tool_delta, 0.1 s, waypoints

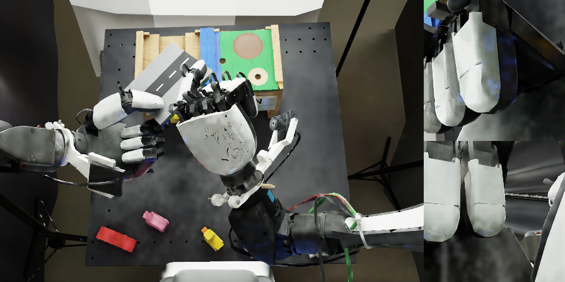R -31 603 322, -50 40 77, 41 89 -20, 35, tips 38 102 69, 41 42 74, 22 74 4, 36 74 -10, 49 73 -28. L -102 629 294, 72 -19 67, 41 89 -19, 6, tips 25 -86 80, 24 -52 82, 23 -73 23, 39 -70 12, 57 -68 2. Camera 839, -4 94 35, 100 5 0

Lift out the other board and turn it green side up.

R496500522500500500465t501495499i500505499 L500501500500501500494t500500500i500500500
